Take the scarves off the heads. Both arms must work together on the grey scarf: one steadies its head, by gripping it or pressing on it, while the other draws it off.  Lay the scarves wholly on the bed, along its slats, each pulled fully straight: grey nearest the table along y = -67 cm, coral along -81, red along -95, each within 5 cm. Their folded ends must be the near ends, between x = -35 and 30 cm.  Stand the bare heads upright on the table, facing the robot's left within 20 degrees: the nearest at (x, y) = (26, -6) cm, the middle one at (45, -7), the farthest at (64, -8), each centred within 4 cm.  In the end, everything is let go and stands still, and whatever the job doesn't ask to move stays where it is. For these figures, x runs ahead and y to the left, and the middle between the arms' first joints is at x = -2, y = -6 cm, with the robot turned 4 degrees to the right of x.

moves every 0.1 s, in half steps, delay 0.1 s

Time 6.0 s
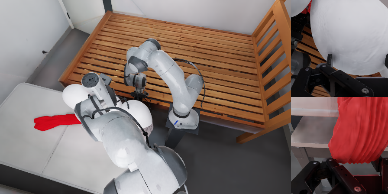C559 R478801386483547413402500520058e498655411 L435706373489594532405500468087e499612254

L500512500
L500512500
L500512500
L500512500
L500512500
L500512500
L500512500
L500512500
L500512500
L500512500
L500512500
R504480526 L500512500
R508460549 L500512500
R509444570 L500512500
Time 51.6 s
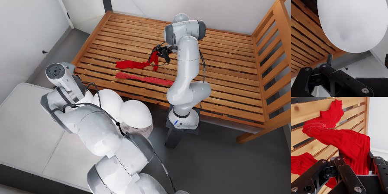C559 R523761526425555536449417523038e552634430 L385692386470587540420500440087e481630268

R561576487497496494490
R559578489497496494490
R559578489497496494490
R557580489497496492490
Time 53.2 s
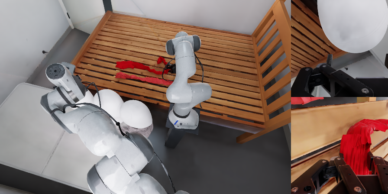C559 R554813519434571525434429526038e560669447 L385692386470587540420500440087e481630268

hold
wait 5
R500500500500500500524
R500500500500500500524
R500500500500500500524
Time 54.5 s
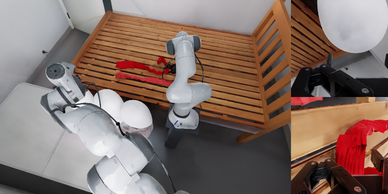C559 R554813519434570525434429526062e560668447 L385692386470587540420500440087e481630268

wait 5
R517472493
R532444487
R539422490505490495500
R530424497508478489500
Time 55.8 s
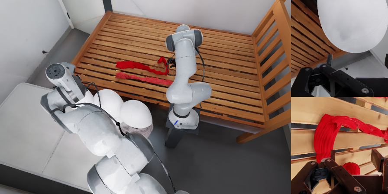C559 R556797523440579514420440491062e556657444 L385692386470587540420500440087e481630268

R481490537518452475500
R480490539518452475500
R478494540516452475500
R475494538516452475500
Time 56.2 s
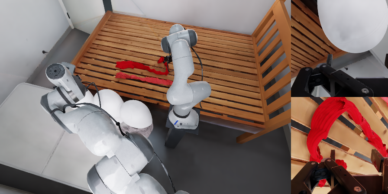C559 R552795530450586507420457458062e550659444 L385692386470587540420500440087e481630268

R477492538518452475500
R478492540518454473500
R477494538518454473500
R476494540518452475500
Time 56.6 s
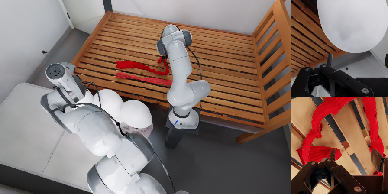C559 R546792538465593503436478427062e543661443 L385692386470587540420500440087e481630268

R481492535517458477500
R486492530513466480500
R489496522510474484500
R491498518508480489500
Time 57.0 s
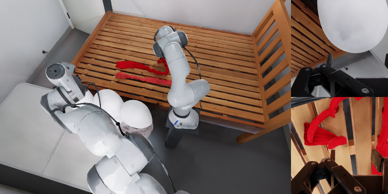C559 R542790544478597506458496409062e538663442 L385692386470587540420500440087e481630268

R497500509503490495500
R501500504
hold
hold
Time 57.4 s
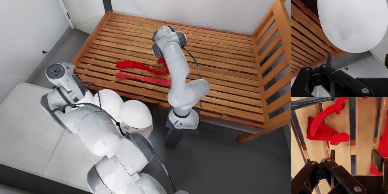C559 R542790546480598507464499407062e536664442 L385692386470587540420500440087e481630268

hold
hold
hold
hold
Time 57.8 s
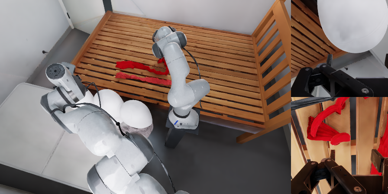C559 R541790546480598507464499407062e536664442 L385692386470587540420500440087e481630268

hold
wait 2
R498506500503484495518
R496512501504466489518
R490520503506452485515
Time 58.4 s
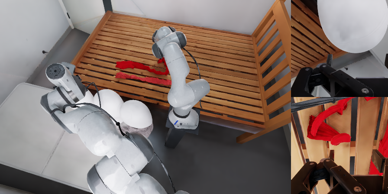C559 R541791546483598506476502403075e536665442 L385692386470587540420500440087e481630268

R489522506508446485505
R491522507508444487500
R495522505508442485500
R493520505506442485500
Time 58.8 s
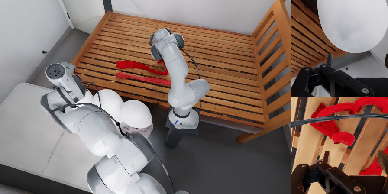C559 R540796547493600506520507402081e534669443 L385692386470587540420500440087e481630268

R490522503508444485500
R491520505508444485500
R493520505508444485500
R490520503506444485500
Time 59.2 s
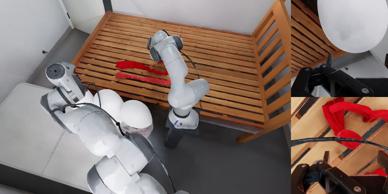C559 R538800548501600509555507417081e532672443 L385692386470587540420500440087e481630268

R491520505508442485500
R490522503508442485500
R492522503508444485500
R495532505506452489500
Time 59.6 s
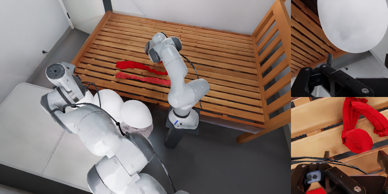C559 R536804549508598516586501449081e532674443 L385692386470587540420500440087e481630268

R495540509505460491500e530526514
R502546512503478495500e539534516
R504540516
R502534512
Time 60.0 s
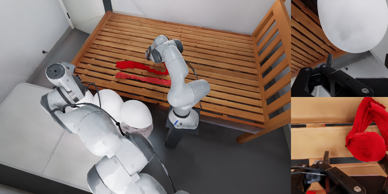C559 R536812550510597520595497470081e535680444 L385692386470587540420500440087e481630268

R493534509
R497532509e528536508
R504532512e534536509
R503518510
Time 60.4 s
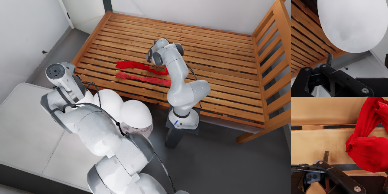C559 R536820551510597520595497470081e538687445 L385692386470587540420500440087e481630268

R499506504
R490496500
R496496499
hold
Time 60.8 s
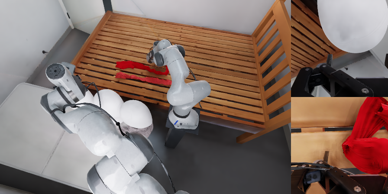C559 R536821552510597520595497470081e540690446 L385692386470587540420500440087e481630268

hold
R498498500
hold
hold
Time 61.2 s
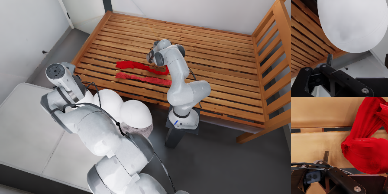C559 R537821552509597520595497470081e541690446 L385692386470587540420500440087e481630268

hold
hold
R500498500500500500460
R500500500500500500460
R500500500500500500460
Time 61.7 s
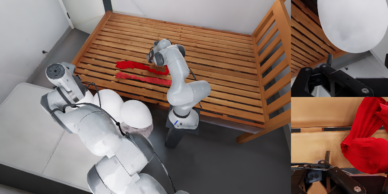C559 R537821552509597520595497470067e541689446 L385692386470587540420500440087e481630268

R500500500500500500460
R500500500500500500460
R500500500500500500460
R500500500500500500464
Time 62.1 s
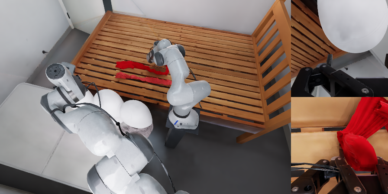C559 R536821552509597520595497470031e541689446 L385692386470587540420500440087e481630268

R500500500500500500474
R500500500500500500484
R500500500500500500485
R500500500500500500485
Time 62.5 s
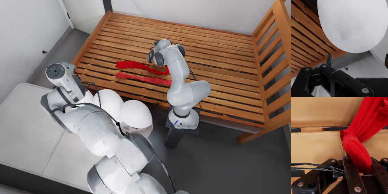C559 R536821552509597520595497470016e540689446 L385692386470587540420500440087e481630268

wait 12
R504472497500514500490
R509442495500528500490
R513418490498538498490
R512416484498542500490
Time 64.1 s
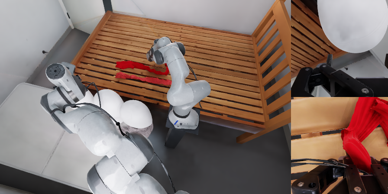C559 R538813552511598519590498457016e539683445 L385692386470587540420500440087e481630268

R515434478500554502490
R516446471501562504490
R511458468501564506490
R507462467501564506490
